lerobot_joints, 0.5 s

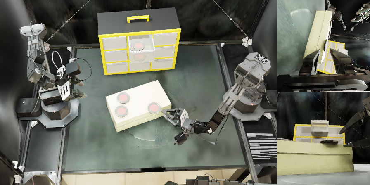R joints 41 20 39 -100 68 52, -91 -50 103, 49 84 -23, 3 25 97, 42. L joints -77 -51 43 47 97 -83, -58 303 268, 15 -69 -71, 97 23 -1, 61. Camera -747 101 1264, 56 -3 -83, -4 -100 0
{"right_j1.pos": 40.9, "right_j2.pos": 19.8, "right_j3.pos": 39.4, "right_j4.pos": -99.9, "right_j5.pos": 68.4, "right_j6.pos": 52.3, "right_grip.pos": 69, "left_j1.pos": -76.7, "left_j2.pos": -51.2, "left_j3.pos": 42.5, "left_j4.pos": 46.8, "left_j5.pos": 96.8, "left_j6.pos": -83.4, "left_grip.pos": 100}

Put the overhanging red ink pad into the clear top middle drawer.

{"right_j1.pos": 39.0, "right_j2.pos": 30.6, "right_j3.pos": 33.7, "right_j4.pos": -105.0, "right_j5.pos": 80.3, "right_j6.pos": 63.0, "right_grip.pos": 69, "left_j1.pos": -76.7, "left_j2.pos": -51.2, "left_j3.pos": 42.5, "left_j4.pos": 46.8, "left_j5.pos": 96.8, "left_j6.pos": -83.4, "left_grip.pos": 100}
